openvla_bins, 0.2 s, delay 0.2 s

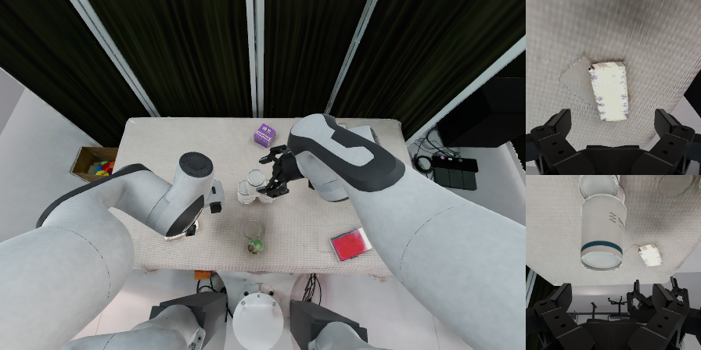R -6 2 702, -73 22 64, -8 91 -40, 85. L -244 133 756, -33 48 81, 26 88 -40, 85. Camera 871, 1 -40 -92

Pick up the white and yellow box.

133 153 110 125 154 126 255 127 130 133 129 124 127 255
